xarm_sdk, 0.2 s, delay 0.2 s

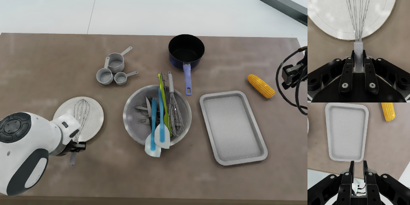R 450 -385 313, 0 0 -100, 24 -97 0, 20. L 306 293 57, 10 0 -100, 3 -100 0, 19. Camera 143 -4 790, 45 1 -89, 3 -100 0
right.set_servo_cartesian([450.1, -385.0, 313.3, 180.0, 0.2, 14.1])
right.set_gripper_position(193)
left.set_servo_cartesian([306.1, 292.7, 57.1, 179.9, -5.6, 1.5])
left.set_gripper_position(187)

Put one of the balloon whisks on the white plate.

right.set_servo_cartesian([450.0, -385.0, 313.4, 180.0, 0.2, 14.1])
left.set_servo_cartesian([312.7, 287.4, 27.1, 179.9, -4.8, 1.8])
left.set_gripper_position(1)
